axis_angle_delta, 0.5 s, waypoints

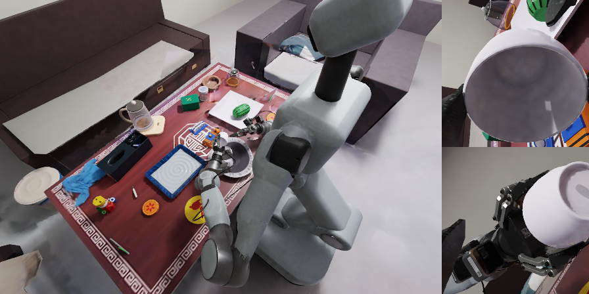R 316 -12 199, 33 89 31, 55 9 -83, 88. L 348 61 188, 50 -83 -25, -45 0 -89, 71. Camera -49 535 1035, 36 -43 -83, -76 -65 0

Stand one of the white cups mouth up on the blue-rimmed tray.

right position: -0.6 -1.4 -0.7; rotation: -0.98 0.10 0.18 0.2; gripper: 8.9
left position: 5.5 9.7 -2.7; rotation: 0.97 0.20 -0.11 31.7; gripper: 5.7
